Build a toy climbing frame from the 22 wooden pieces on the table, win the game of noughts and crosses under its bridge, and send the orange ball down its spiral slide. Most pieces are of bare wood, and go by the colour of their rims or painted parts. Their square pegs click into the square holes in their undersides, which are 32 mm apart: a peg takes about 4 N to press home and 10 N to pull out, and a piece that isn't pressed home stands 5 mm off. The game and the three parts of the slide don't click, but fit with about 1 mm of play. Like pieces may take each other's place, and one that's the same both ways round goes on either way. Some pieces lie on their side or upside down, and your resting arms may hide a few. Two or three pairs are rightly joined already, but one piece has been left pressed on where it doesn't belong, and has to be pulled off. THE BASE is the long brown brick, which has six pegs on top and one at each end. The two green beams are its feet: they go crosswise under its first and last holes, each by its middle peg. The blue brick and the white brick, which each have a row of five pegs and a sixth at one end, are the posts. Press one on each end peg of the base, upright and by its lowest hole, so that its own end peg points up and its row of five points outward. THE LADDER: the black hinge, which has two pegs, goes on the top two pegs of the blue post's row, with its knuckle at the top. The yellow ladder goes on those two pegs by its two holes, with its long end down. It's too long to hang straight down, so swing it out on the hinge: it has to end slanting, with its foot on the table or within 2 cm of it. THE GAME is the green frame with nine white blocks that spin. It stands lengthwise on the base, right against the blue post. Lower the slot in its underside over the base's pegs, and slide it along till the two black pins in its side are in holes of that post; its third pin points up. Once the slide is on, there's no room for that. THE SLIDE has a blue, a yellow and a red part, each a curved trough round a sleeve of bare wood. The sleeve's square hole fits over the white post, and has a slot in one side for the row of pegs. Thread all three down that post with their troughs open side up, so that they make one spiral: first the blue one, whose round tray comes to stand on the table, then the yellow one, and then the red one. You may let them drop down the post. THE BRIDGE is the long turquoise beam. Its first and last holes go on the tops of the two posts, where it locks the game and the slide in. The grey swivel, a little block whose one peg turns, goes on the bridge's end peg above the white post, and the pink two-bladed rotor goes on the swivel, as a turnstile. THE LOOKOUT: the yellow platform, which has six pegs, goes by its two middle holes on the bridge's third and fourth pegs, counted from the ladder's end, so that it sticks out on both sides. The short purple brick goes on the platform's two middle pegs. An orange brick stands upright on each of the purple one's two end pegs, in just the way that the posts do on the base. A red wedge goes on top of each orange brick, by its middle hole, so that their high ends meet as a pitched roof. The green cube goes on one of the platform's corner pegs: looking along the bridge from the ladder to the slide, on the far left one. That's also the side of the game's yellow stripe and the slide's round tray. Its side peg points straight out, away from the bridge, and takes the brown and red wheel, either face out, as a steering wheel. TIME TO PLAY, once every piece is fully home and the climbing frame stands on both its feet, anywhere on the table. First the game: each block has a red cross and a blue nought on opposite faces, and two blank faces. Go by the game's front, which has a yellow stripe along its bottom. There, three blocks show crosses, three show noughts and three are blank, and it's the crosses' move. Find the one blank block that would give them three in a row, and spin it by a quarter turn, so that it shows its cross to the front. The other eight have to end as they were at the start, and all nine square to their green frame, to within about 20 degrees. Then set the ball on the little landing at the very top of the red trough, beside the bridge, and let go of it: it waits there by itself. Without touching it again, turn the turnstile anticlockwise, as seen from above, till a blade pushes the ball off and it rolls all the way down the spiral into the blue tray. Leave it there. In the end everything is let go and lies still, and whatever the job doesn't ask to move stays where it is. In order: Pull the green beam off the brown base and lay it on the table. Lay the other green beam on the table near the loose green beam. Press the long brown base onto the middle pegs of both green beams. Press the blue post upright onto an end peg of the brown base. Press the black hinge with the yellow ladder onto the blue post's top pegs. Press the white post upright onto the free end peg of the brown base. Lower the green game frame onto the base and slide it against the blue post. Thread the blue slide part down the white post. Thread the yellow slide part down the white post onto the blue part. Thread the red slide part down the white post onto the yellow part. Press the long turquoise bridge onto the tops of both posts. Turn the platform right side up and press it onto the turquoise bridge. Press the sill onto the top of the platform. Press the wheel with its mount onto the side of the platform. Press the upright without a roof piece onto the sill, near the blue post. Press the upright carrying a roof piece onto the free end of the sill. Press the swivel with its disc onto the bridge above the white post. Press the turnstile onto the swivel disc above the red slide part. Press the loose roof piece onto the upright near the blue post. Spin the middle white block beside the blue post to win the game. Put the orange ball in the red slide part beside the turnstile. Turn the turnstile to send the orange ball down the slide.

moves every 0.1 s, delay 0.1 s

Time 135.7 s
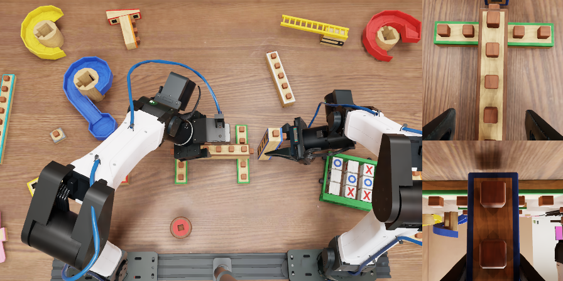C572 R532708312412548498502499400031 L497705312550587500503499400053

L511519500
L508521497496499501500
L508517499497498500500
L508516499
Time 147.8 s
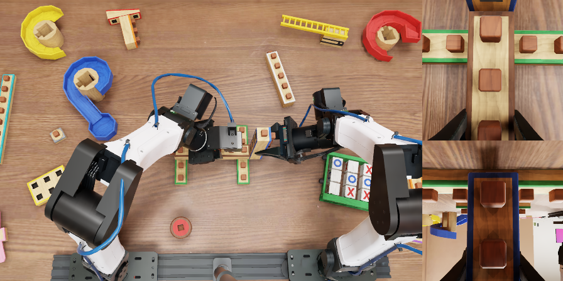C572 R526707312413550498502500400031 L505718312551586499501498400031

R475469494501493521490 L541468491500511480490
R475469494502493521490 L541468491500511480490
R475469494502493521490 L540468491500511481490
R481476496502495516490 L531476493500508485490
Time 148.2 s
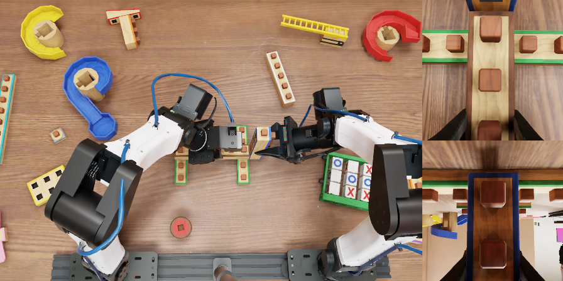C572 R526707312413550498501499400031 L505718312551586499501498400031

R486482498502496512490 L524481496500506488490
R489486499502497509490 L519485497500505491490
R492489501502498507490 L515489498501503493490
R494491501502498506490 L513490499501503494490
R496494502502499504490 L509492500501502496490
R499496504502500502490 L507494501501502497490
R501498505502500501490 L505495501501501498490
R503499506503501499490 L502496502
R504500506503501499490 L501497502501500499490
R502500504502501499490 L501499502
R501500501500500500490 L500500501500499500490
hold
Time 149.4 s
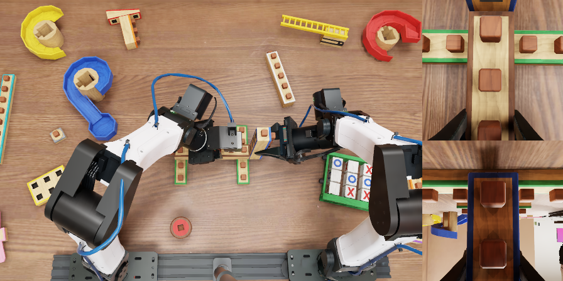C572 R526707312413549499501500400031 L505718312550586499501498400031

R501500502
R501500503
R501500503
R501500503
R501500503
R501500503
R501500503
R501500503
R501500503
R501500503
R501500503
R501500503
R500500502
hold
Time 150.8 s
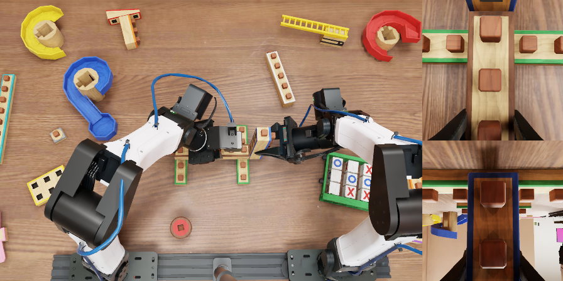C572 R526707312413549499501500400031 L505718312550586499501498400031

hold
R500500501501500500523
R500500501501500500523
R500500500500500500519
hold
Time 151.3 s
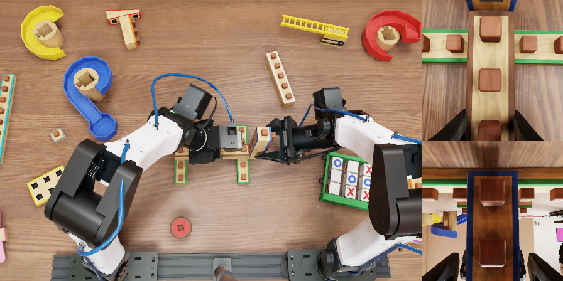C572 R526707312413549499501500400053 L505718312550586499502498400031

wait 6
L500500500500501500519
L500500500500501500519
L500500500500501500516
hold
